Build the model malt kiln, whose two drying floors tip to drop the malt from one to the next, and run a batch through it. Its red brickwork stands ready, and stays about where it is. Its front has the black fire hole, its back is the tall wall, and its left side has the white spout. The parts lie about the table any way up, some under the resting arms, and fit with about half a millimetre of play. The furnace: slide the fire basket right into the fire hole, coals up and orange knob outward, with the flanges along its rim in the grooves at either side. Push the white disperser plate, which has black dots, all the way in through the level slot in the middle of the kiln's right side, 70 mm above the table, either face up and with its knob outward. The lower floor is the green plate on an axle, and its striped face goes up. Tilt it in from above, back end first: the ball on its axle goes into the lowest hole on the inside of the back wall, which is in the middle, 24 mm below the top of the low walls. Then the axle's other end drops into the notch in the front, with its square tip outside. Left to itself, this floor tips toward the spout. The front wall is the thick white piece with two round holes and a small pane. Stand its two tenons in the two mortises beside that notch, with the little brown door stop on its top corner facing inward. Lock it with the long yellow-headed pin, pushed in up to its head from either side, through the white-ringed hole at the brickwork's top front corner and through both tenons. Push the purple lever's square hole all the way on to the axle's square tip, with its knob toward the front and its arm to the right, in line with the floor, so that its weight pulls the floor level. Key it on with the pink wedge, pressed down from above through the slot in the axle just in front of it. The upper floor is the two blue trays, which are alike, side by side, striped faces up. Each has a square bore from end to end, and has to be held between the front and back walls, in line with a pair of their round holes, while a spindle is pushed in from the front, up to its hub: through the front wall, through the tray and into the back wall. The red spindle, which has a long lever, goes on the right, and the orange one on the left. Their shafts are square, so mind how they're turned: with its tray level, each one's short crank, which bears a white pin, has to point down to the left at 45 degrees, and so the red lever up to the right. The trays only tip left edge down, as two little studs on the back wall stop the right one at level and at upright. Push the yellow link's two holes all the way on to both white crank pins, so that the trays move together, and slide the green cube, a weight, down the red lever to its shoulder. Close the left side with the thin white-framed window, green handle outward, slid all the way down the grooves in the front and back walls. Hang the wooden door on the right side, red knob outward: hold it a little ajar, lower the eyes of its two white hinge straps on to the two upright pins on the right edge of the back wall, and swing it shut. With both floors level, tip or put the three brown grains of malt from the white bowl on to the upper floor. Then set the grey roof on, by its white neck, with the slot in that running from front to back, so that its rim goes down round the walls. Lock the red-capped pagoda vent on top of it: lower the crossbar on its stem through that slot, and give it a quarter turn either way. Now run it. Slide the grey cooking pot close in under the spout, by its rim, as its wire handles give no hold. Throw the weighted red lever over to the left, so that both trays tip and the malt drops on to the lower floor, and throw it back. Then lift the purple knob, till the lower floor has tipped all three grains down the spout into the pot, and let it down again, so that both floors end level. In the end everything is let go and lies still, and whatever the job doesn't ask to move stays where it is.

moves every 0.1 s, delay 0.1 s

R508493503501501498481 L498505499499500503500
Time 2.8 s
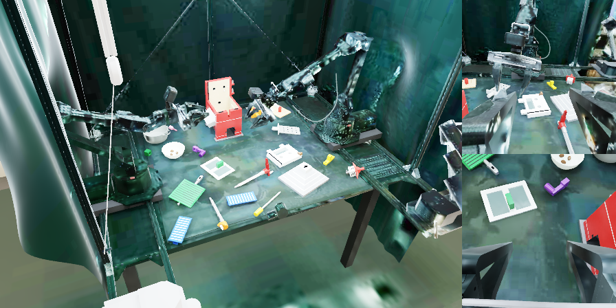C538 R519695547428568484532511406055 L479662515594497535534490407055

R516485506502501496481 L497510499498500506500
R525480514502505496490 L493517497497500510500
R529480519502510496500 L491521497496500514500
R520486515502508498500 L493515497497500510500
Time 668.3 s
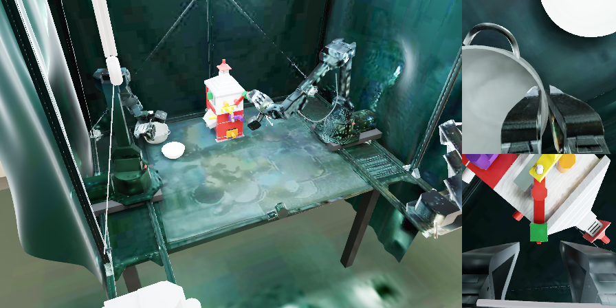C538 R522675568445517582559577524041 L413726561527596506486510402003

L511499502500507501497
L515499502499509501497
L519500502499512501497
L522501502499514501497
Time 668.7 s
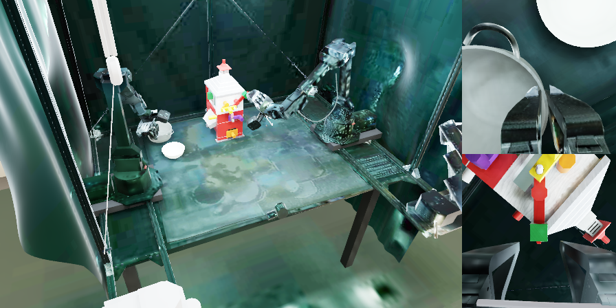C538 R522675568445517582559577524041 L417725562526596503476510403003

L524501503500515501497
L525501503500515500497
L525500504500516500497
L525501504500516500497
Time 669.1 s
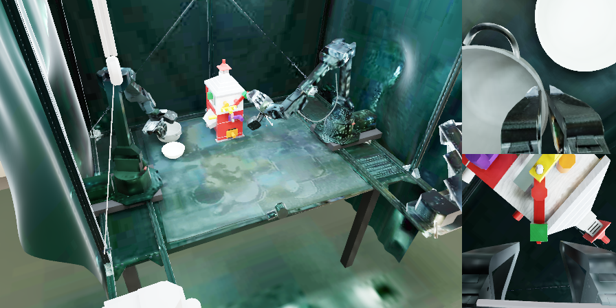C538 R522675568445517582559577524041 L426725563526597498459509409003

L526501503500516500497
L526501504500515500497
L526501504500515500497
L524501504500515500497
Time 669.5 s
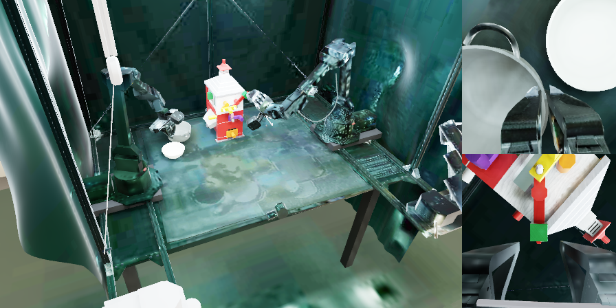C538 R522675568445517582559577524041 L436725565525597494443510418003

L516501503500510500497
L513501504500509500497
L512501504500508500497
L513501503500508500497
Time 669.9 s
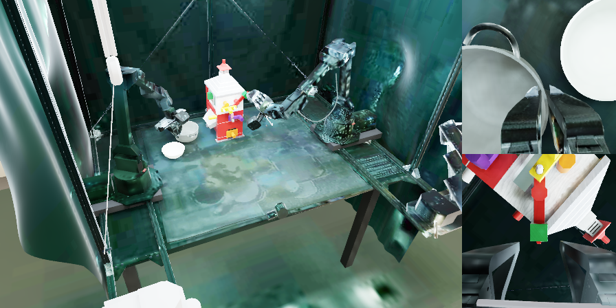C538 R522675568445517582559577524041 L442726566524597491434510426003

L511500502500507500497
L506500502500505500497
L506500502500504500497
L506501502500505500497
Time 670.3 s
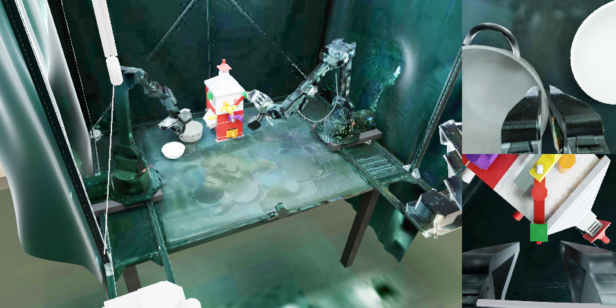C538 R522675568445517582559577524041 L445726567524597490429510430003

L508500502500505500497
L508500502500505500497
L505500502500504500497
L502501501
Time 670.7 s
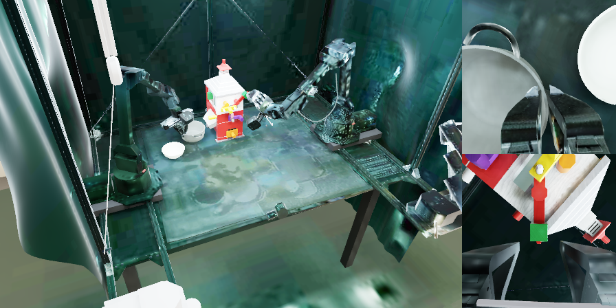C538 R522675568445517582559577524041 L448726567523597488426509433003

hold
hold
hold
hold
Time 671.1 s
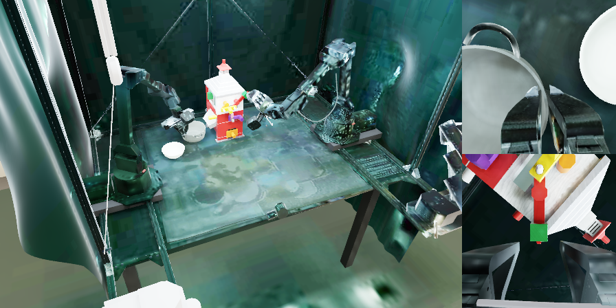C538 R522675568445517582559577524041 L448726567523597488425509434003

hold
hold
L501499501500502500508
L501499503500504500500
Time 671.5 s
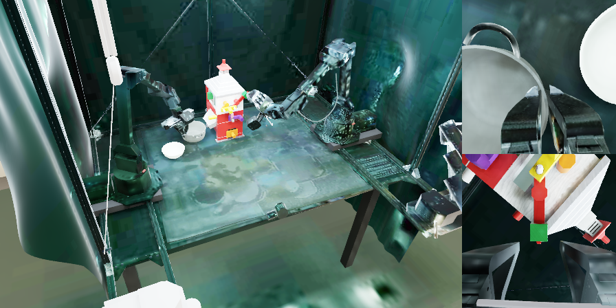C538 R522675568445517582559577524041 L448726568523597488425510435003

L502500502500505500500
L502500502500505500500
L505500502500503500500
L507499502
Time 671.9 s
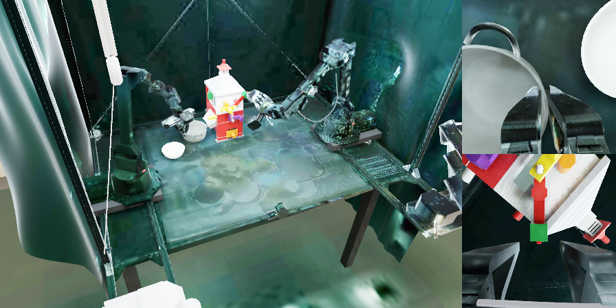C538 R522675568445517582559577524041 L449726569522597487421510439003

L507500502
L507500502
L507500502
L506499502
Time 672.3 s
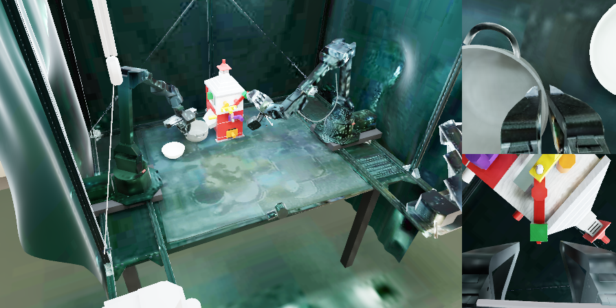C538 R522675568445517582559577524041 L450726570522597486420510440003

L507499502
L509499502
L507499502
L508499502
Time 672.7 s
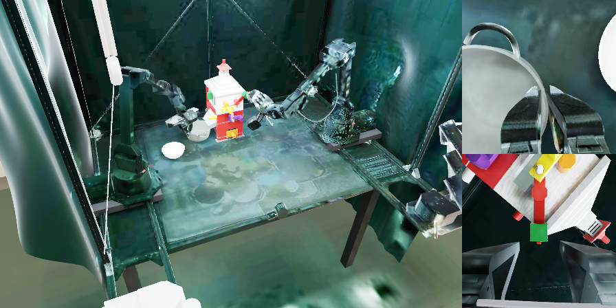C538 R522675568445517582559577524041 L453726570522597487420510440004

L508499503
L507499502
L507499502
L507500502
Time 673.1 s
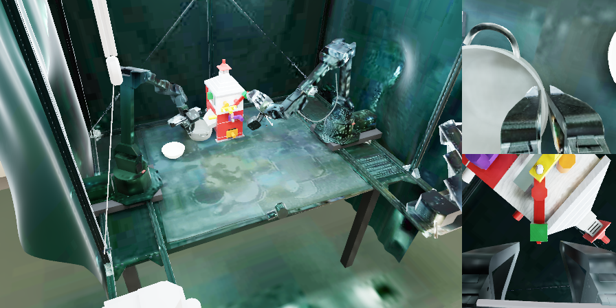C538 R522675568445517582559577524041 L455726571522597487420510440004

L507499502
L507499502
L508499502
L507499502
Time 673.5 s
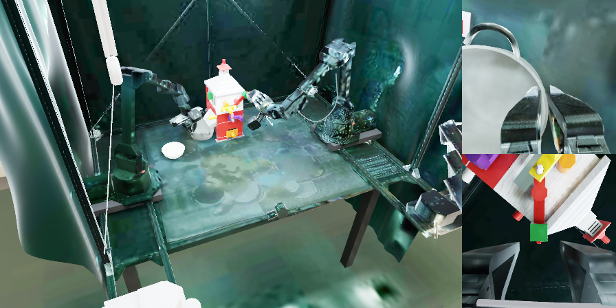C538 R522675568445517582559577524041 L457726572522597487420510440004

L507499502
L507499502
L506500501
L505499501
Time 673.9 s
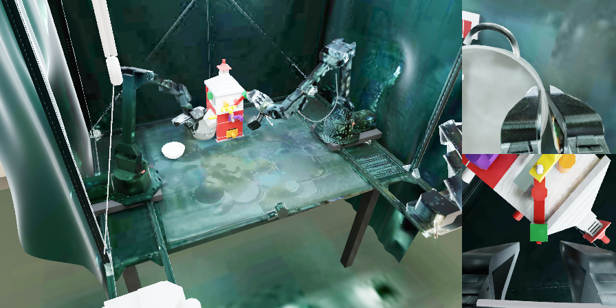C538 R522675568445517582559577524041 L459726573522597487420510440004

L502499500
hold
hold
hold
L501499500500499500521
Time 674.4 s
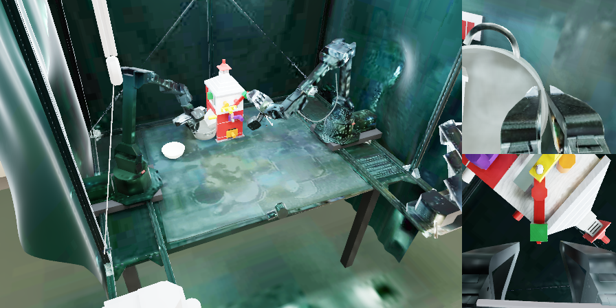C538 R522675568445517582559577524041 L460726573522597486421510440004

L500499500500499500521
L500500500500500500513
hold
L498493501
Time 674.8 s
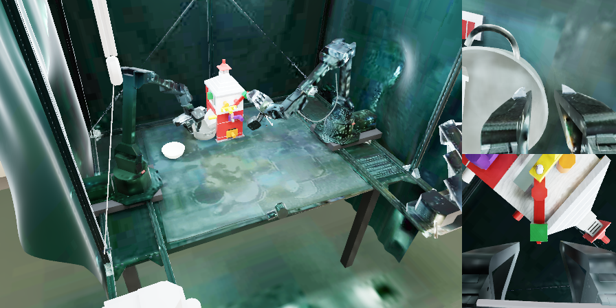C538 R522675568445517582559577524041 L460726573522597486421509440024

L497487502
L494475504
L490467506
L491454505507502497500
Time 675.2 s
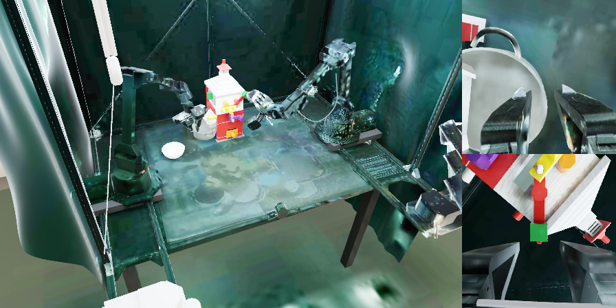C538 R522675568445517582559577524041 L459720573521597485420509441024

L495445503513504493500
L498442499516506491500
L499445494516506490500
L499447493516506490500
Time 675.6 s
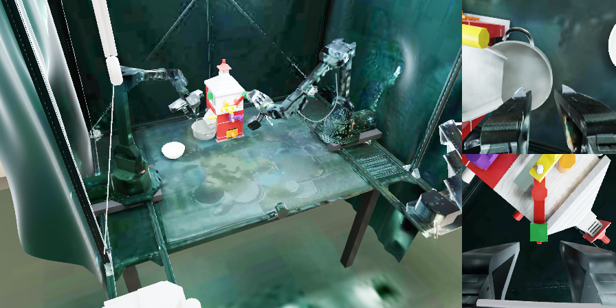C538 R522675568445517582559577524041 L460700573530595500418526449024

L500448493517506490500
L499449493516505490500
L499451493516505490500
L498459494513504492500
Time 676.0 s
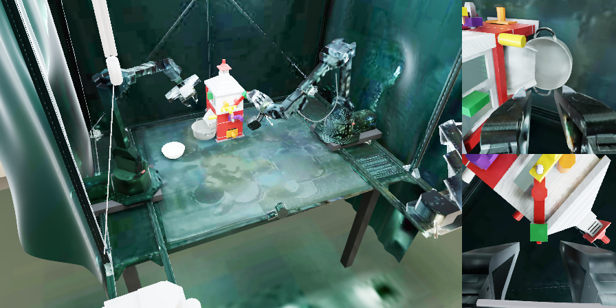C538 R522675568445517582559577524041 L461681571543589516419546464024

L498467496511503493500
L498483498506501496500
L497494501
L497502502
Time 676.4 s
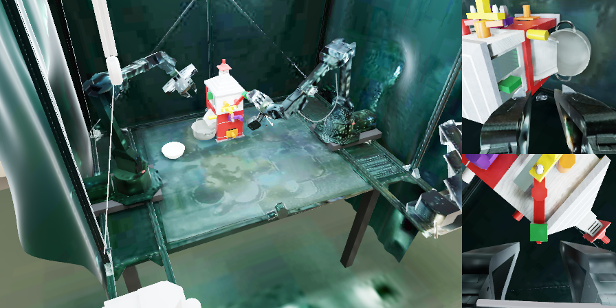C538 R522675568445517582559577524041 L462672569549584524421554471024

L496503502
L496503502
L496503502
L497504501
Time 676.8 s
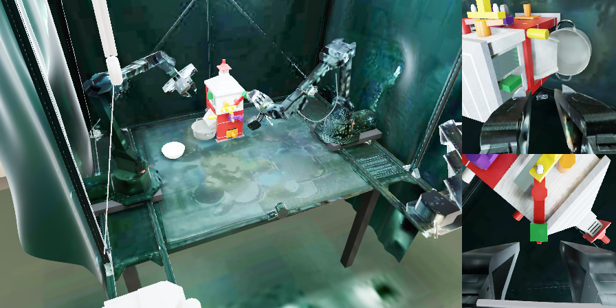C538 R522675568445517582559577524041 L461672570549584524421554471024

L499502500
hold
hold
hold
L504506499498499498482
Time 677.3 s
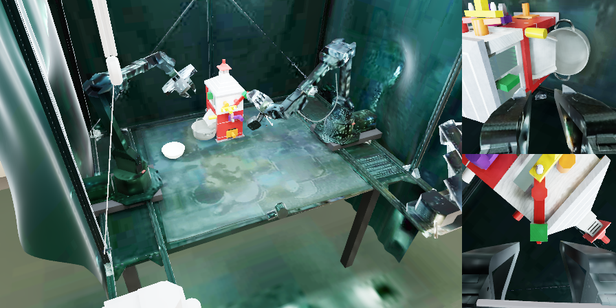C538 R522675568445517582559577524041 L461672570549584524421554471024

L508512498496497495482
L513521497494493492491
L516527496492491490500
L516530495491488489500
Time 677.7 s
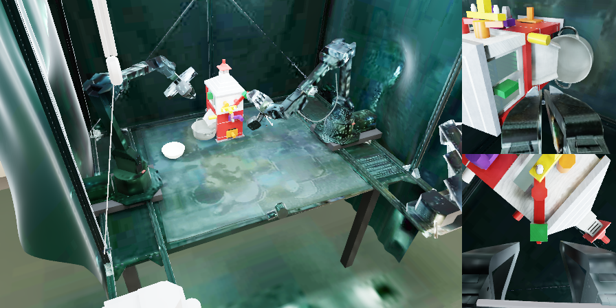C538 R522675568445517582559577524041 L463678569554581523428558462002

L517532493490487489500
L515533492489486490500
L512533492489486491500
L509522494492491494500
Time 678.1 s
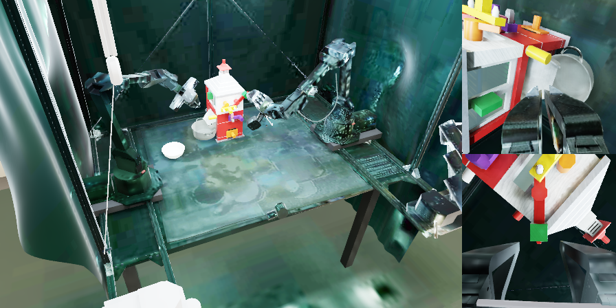C538 R522675568445517582559577524041 L467689567560576524444561444002

L506520495493491496500
L506520494493491496500
L506521494494491496500
L505515495495494498500
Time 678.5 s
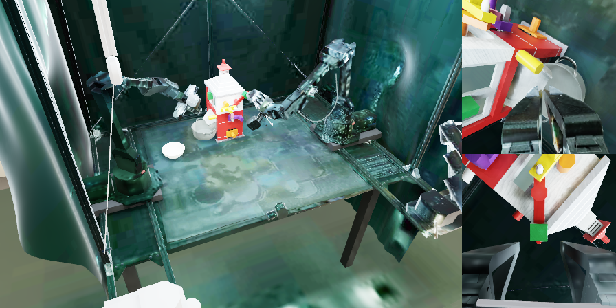C538 R522675568445517582559577524041 L468695566561575526454560435002

L507511498497497499500
L509509499
L510508499
L510508499498500500500
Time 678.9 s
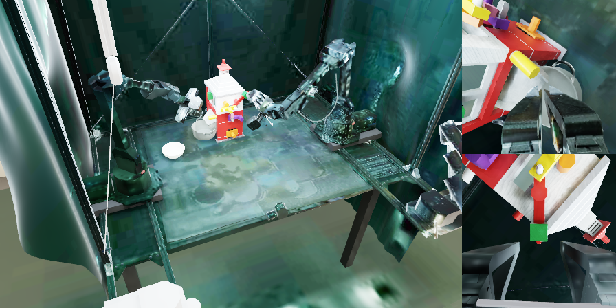C538 R522675568445517582559577524041 L470698566561575526457559432002

L510507500
L511506501
L510505501
L508501501
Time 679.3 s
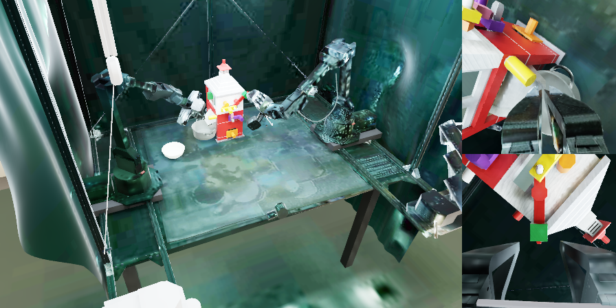C538 R522675568445517582559577524041 L471702566560576525457557430002

L506498501
L506497501
L506497501
L506498500
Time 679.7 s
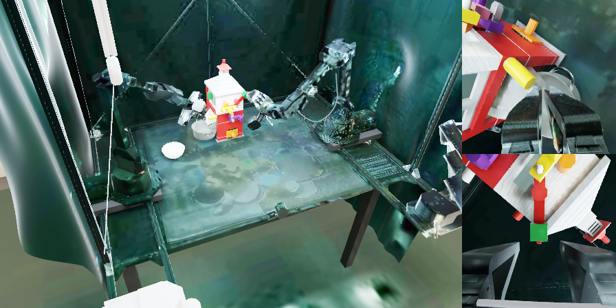C538 R522675568445517582559577524041 L472702567560576525457558430002

L504498500
L502499500
hold
hold
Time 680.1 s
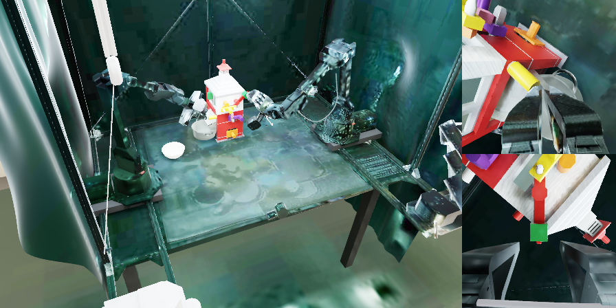C538 R522675568445517582559577524041 L473701567561575525457558431002

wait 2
L502500501
L504500502500499500500
L505500503
L505500502
L504500502
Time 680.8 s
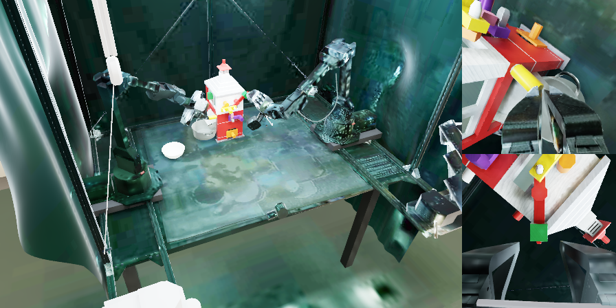C538 R522675568445517582559577524041 L475701567561575526458558430002

L503500502
L503500501
L502500501
L503500501
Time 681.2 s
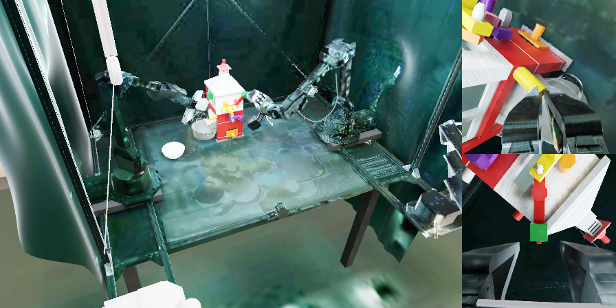C538 R522675568445517582559577524041 L476701568561575526458558430002

L503500502
L502500501
L502499501
L502498501
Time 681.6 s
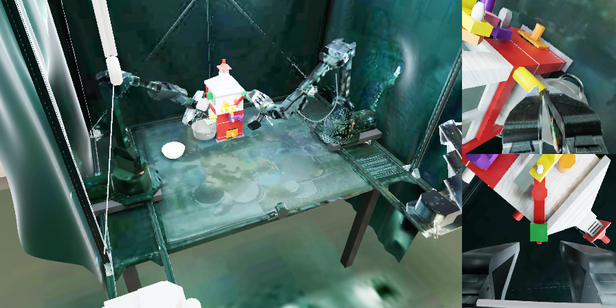C538 R522675568445517582559577524041 L476702568560576525457557430001

L502498500
L502498500
L502498500
L502499500
L502499500
L502499500
hold
L494497497
L486496494
L483486495503505501500
L481480498505508503500
L482473503507512506500
L484467505510515507500
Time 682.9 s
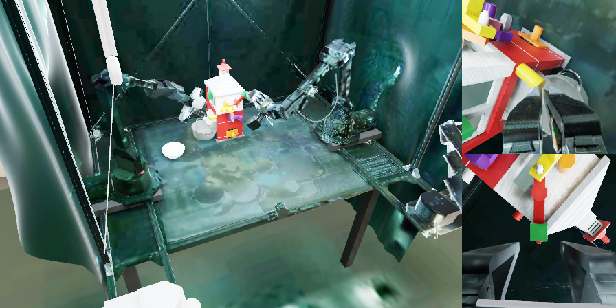C538 R522675568445517582559577524041 L473695567561576523450560438001

L482464507511515509500
L480465507511514510500
L476464507511513512500
L473465506510513513500
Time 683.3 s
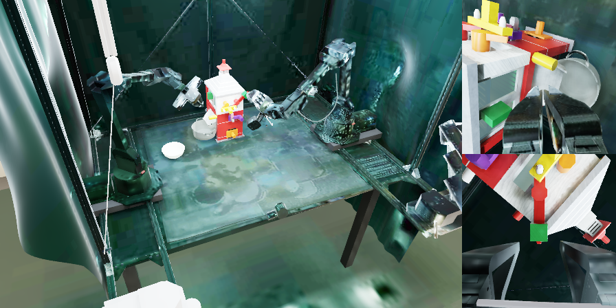C538 R522675568445517582559577524041 L469682568557579521432560457001

L472470505509510512500
L473476504507507511500
L481486503505503507500
L488493502502501503500
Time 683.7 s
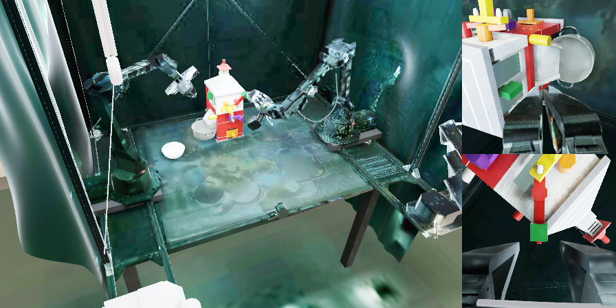C538 R522675568445517582559577524041 L463673569550584522421554470001

L491498503
L492499502
L492500502
L493500502
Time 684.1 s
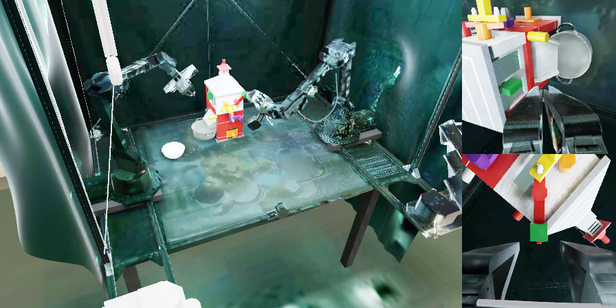C538 R522675568445517582559577524041 L462672570549584523421554471001

L494500502
L497501501
L499500500
L499501499
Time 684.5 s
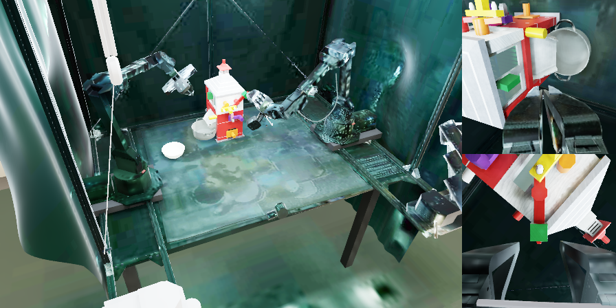C538 R522675568445517582559577524041 L461672570549584523421554470001

hold
R499501503 L499501500500500500529
R498500506 L500502499500500500529
R498501506 L500502499500500500517
R497501508
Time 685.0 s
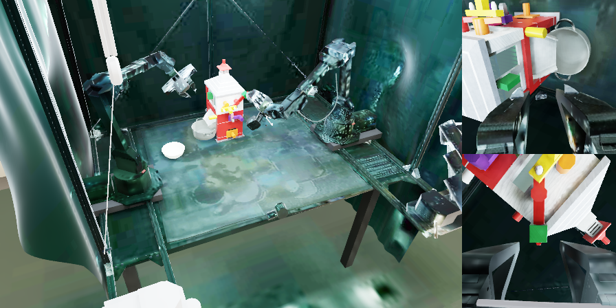C538 R521675569445517582559577524041 L461672570549584523421554471030

R497502508
R498502507
R498503508
R498503509
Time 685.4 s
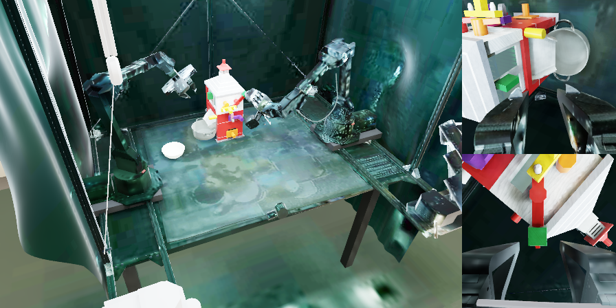C538 R520676570445517582559577524041 L461673570549584523421554470030

R498503507
R498503507
R498503507
R497503509
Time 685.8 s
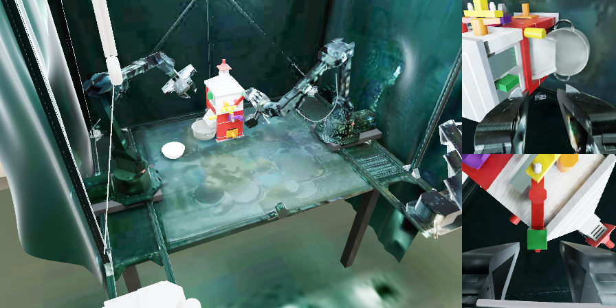C538 R519676573445517582559577524041 L461673570549584523421554470030

R497503510
R497504509500499500500
R497504509
R498503506
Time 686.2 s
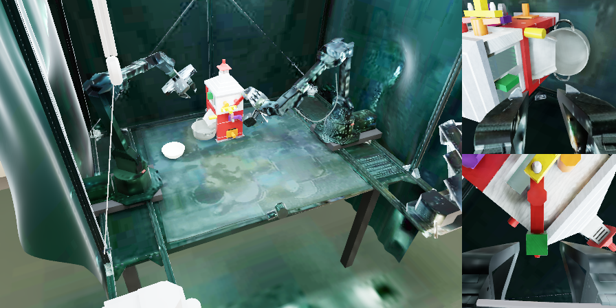C538 R517676575444517581559577524041 L461673570549584523421554471030

R500502504
R501503503
R501503502
R501502502
R501502502
R501502502
